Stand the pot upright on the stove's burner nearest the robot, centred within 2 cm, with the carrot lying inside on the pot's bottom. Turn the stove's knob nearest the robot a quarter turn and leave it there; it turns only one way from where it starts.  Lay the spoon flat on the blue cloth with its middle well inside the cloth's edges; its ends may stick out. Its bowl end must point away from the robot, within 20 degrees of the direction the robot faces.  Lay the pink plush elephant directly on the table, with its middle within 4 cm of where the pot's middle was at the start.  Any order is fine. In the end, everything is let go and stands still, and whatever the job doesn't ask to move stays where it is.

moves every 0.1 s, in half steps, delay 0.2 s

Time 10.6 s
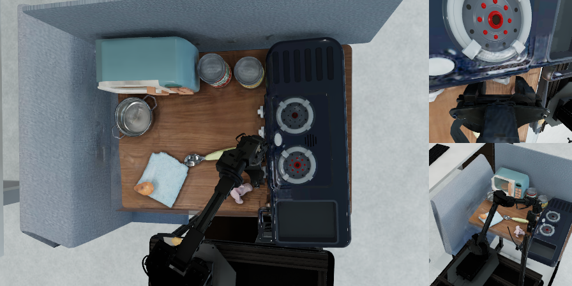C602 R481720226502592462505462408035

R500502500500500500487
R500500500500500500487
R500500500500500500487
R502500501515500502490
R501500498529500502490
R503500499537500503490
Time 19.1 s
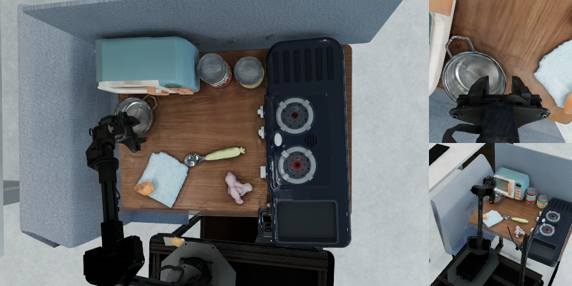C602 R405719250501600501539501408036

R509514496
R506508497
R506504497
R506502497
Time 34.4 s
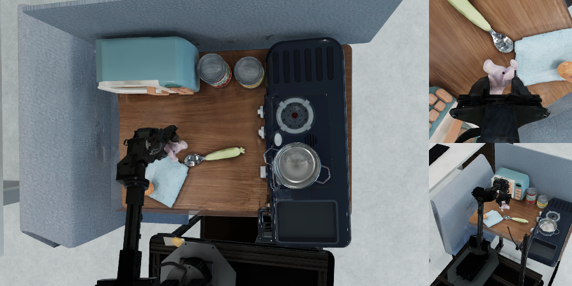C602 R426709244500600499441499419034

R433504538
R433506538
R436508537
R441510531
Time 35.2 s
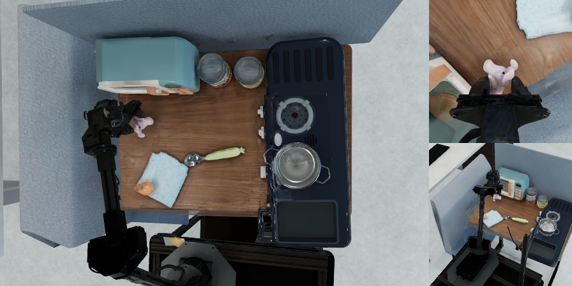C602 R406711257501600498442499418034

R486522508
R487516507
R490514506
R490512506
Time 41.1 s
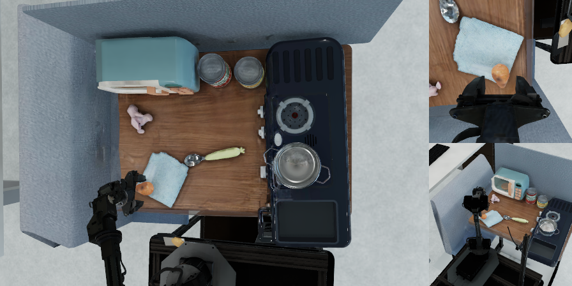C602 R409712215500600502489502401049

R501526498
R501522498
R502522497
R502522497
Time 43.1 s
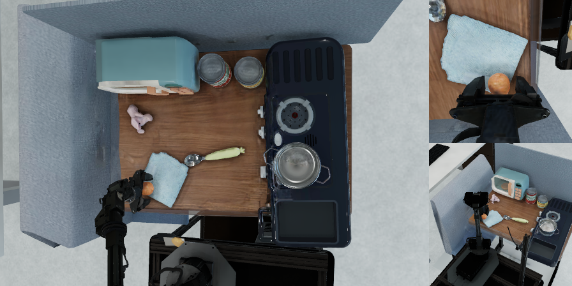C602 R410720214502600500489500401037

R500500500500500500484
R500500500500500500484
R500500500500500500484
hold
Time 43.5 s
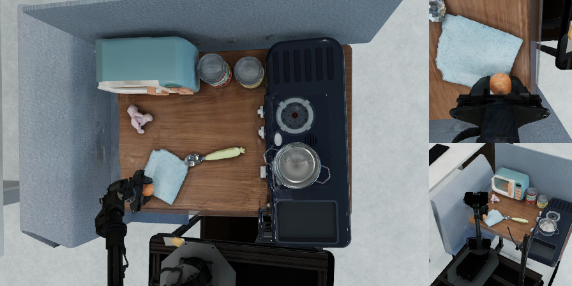C602 R410720214502600500489500401032

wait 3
R507474504
R516446509502500501490
R539444512
R556450519504504505490
R557464516503510504490
R561470518505510503490
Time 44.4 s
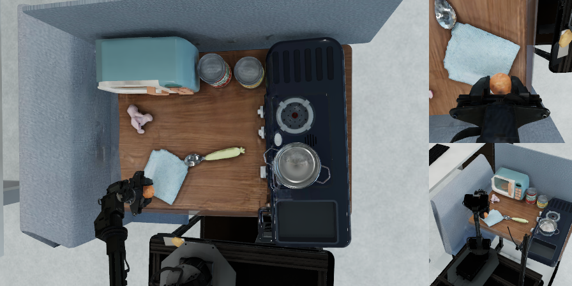C602 R416713214503600497494498400032

R570474518503506502490
R574474518503508502490
R577476518502508501490
R578478516501508503490
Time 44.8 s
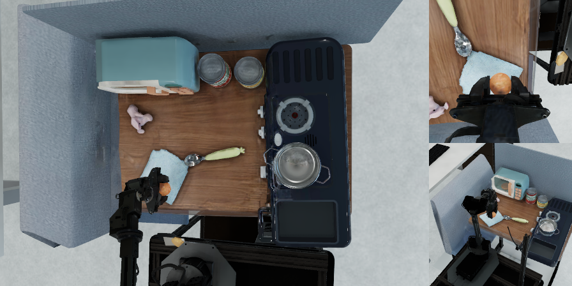C602 R428709217502600498493498400032

R576478515501510503490
R576478515502510501490
R575480514502508501490
R576480515501508503490
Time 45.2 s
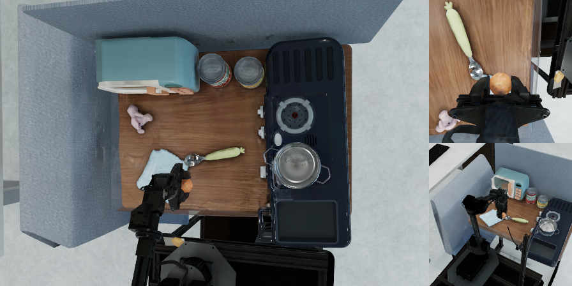C602 R442705220502600498493499400032

R577480513501508503490
R578482511501508503490
R576482512501508503490
R574482511501508503490
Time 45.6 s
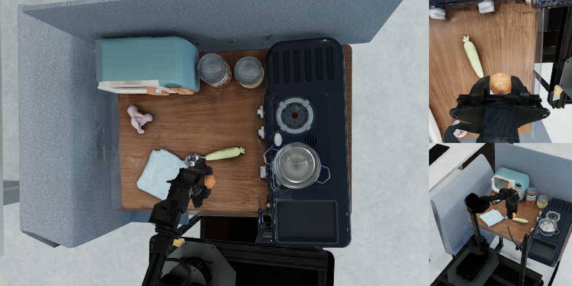C602 R457702223503600498493499400032

R574482511501506503490
R576482512501506503490
R577482510503508504490
R575484510503508504490
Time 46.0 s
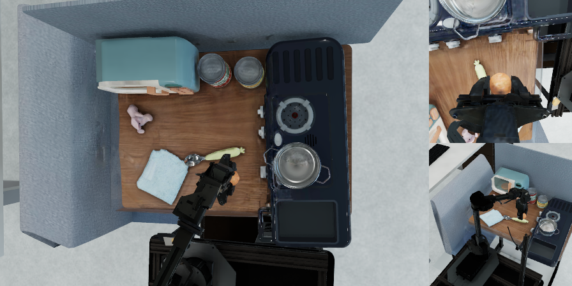C602 R471698226503600498493498400032

R575484510501506503490
R575484510501506503490
R575484510501506503490
R575484510
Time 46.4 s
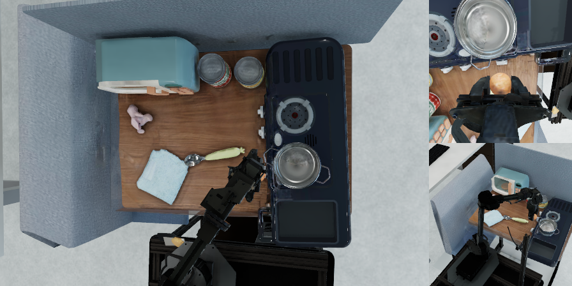C602 R485695229502600498492498400032

R572504510
R570522509503504502490
R561530509
R535534503
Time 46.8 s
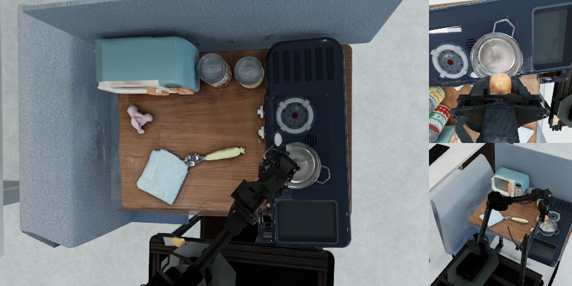C602 R499696232502600498492498400032

R514536499
R501532498
R500528496
R500522496
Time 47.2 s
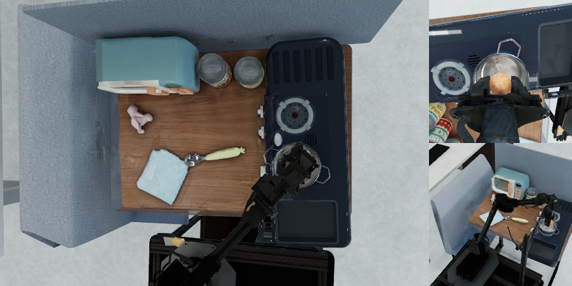C602 R503702232502600499491499400032

R501518498
R501516498
R501514498
R499514497
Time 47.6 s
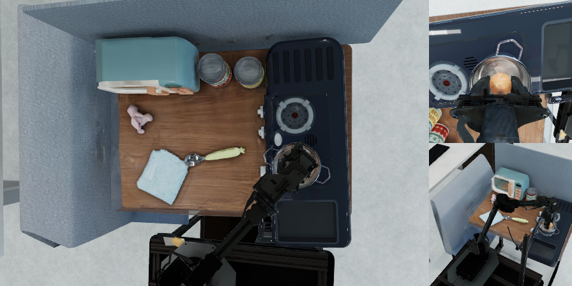C602 R503706232502600498491499400032

R501516498
R501512498
R501504498
hold
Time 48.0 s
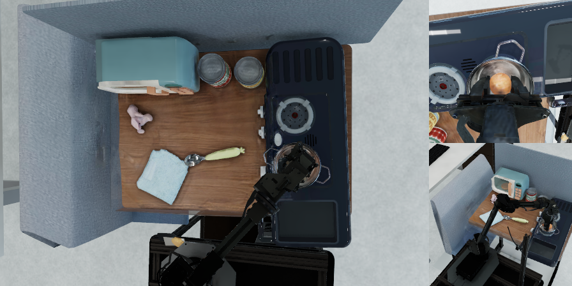C602 R503708232502600498491498400032

hold
hold
hold
hold
hold
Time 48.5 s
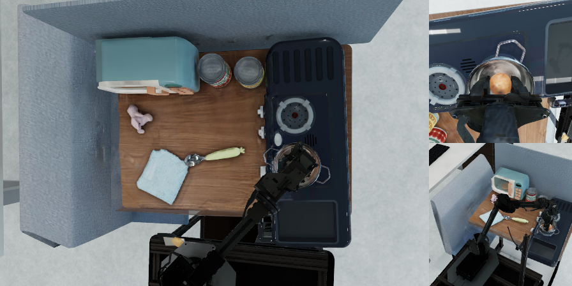C602 R503709232501600499491499400032

hold
hold
R500500500500500500514
R500500500500500500510
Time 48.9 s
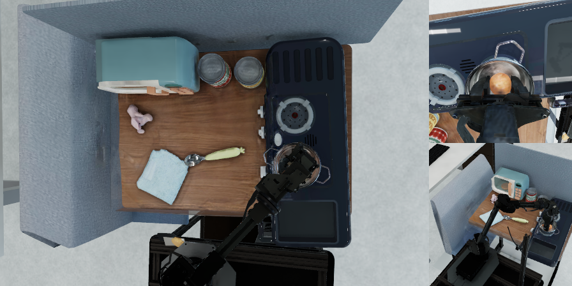C602 R503709232501600499490499400032

R500500500500500500506
hold
R500470500
R500440500501502498500
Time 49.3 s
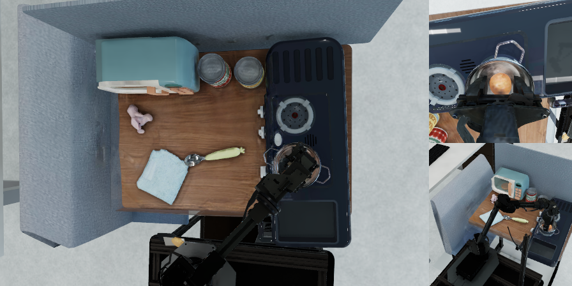C602 R503709232501600499490499400042

R494416503
R486396508
R459432512504498497500
R434472511502496497500
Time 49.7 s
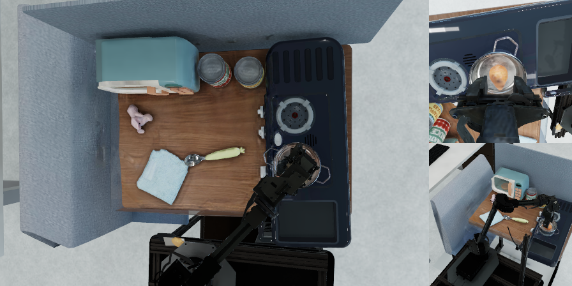C602 R502696231500600498489498401042

R431490510499494497500
R429508513499486497500
R429520513501484498500
R427526512500484500500
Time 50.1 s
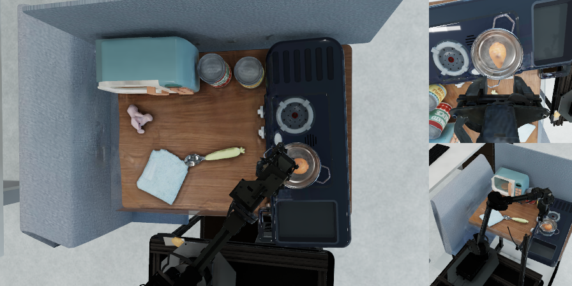C602 R491694232501600499492499400042

R429526513501482498500
R427528512501480498500
R430530511499480497500
R430530511498480499500
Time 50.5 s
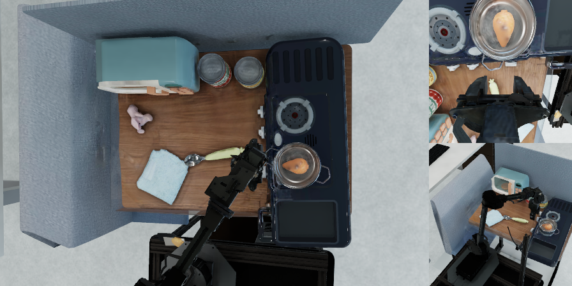C602 R478700234501600499502499400042

R428530510500480500500
R435528510501482498500
R455516507499488497500
R467518507499490497500
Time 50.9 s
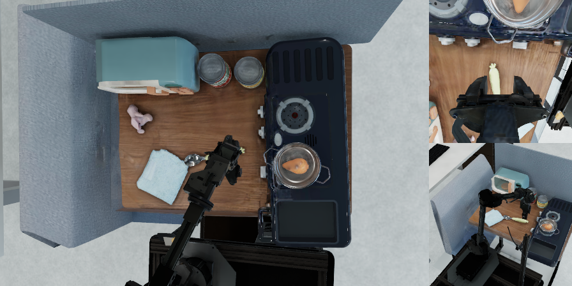C602 R466707236501600499514499401042

R472522505501490498500
R471524502498492499500
R476520503498494499500
R478520502498494499500
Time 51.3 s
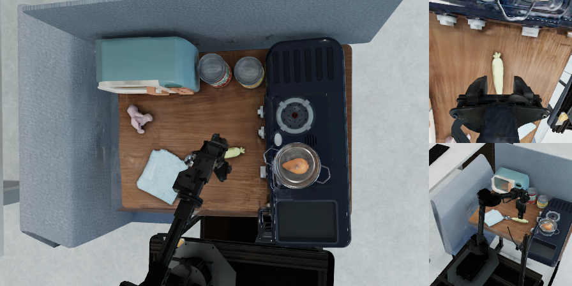C602 R461710236501600501518501402042

R484518500496494500500
R486516501
R485516503
R486514501498496499500
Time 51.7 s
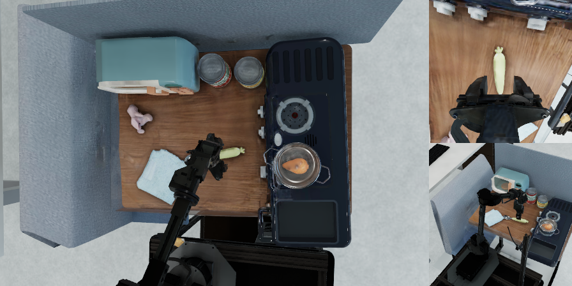C602 R458713237501600500520500402042

R486514501
R488510500
R493506501
R495504502
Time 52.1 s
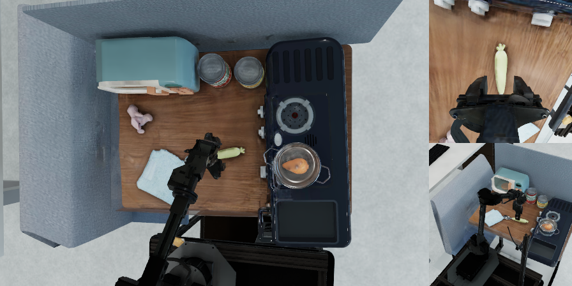C602 R457715237501600500521500402042

R495502502
R495502502
R495502502
R496502500
hold
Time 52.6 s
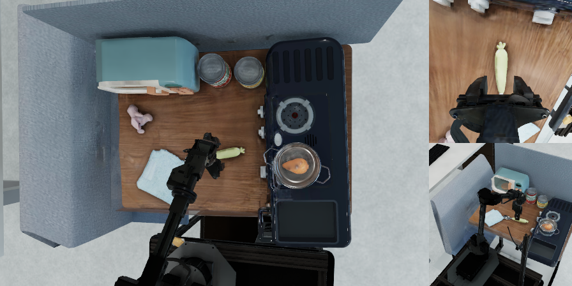C602 R456715237501600500522500402042

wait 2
R500512500500498500500
R500524500
R499526497498496499500
R499520497
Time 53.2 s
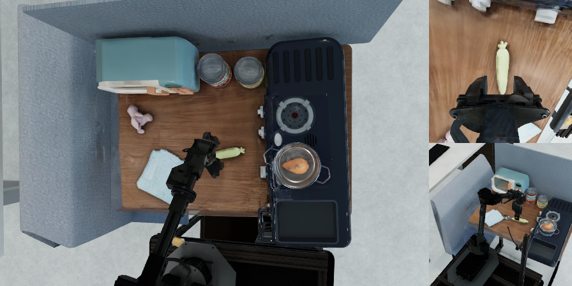C602 R456717237501600500522500402042

R499516497
R501516498500496500500
R501516498
R501516498
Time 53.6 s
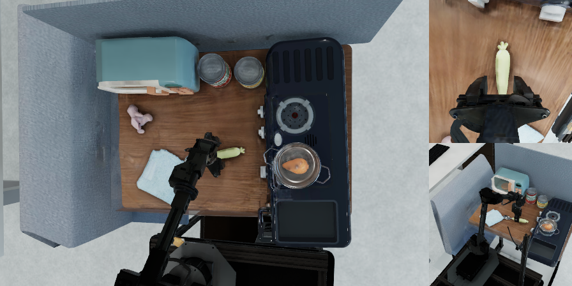C602 R456721237501600500523500403042

R501510498
R499506497
hold
hold
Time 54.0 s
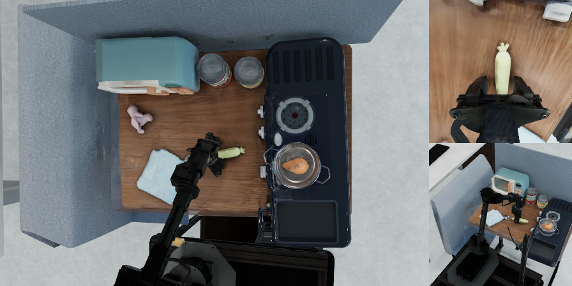C602 R456723237501600500523500403042

hold
R500500500500498500464
R501500498500498500464
R500500500500498500479
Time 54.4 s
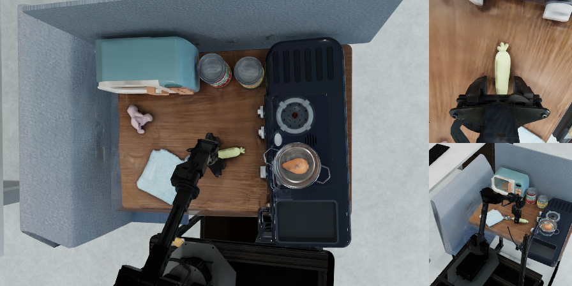C602 R456723237501600500523500403028

R500500500500500500486
R500500500500500500486
R500500500500500500486
hold
